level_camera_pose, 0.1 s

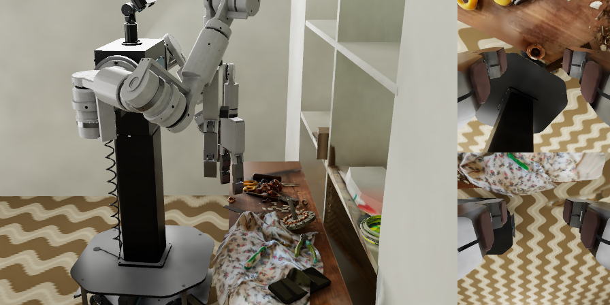R -45 534 1360, -2 100 0, -9 -1 -100, 101. L 10 823 1874, 0 100 -1, 39 -1 -92, 101. Camera 889, 0 34 94, 100 0 0
R489634590498600500491499400101 L502706719500600499539499408101

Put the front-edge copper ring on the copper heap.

L503708718500600499540499408060
